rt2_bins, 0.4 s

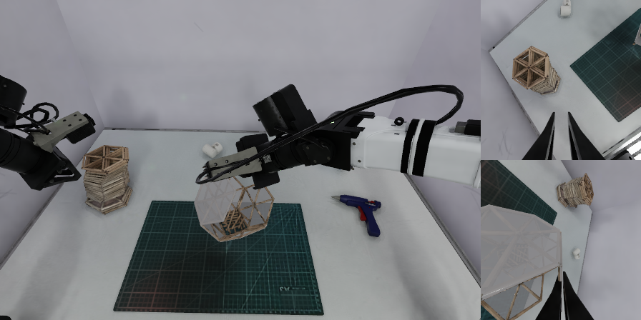R 319 17 212, 41 62 -67, 68 29 68, 2. L 292 357 213, 48 -20 -85, -61 -78 -16, 18. Camera -86 4 589, 76 0 -65, 2 -100 2

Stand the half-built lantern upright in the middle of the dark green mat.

0 111 139 123 127 127 135 255 128 128 128 128 128 128 203
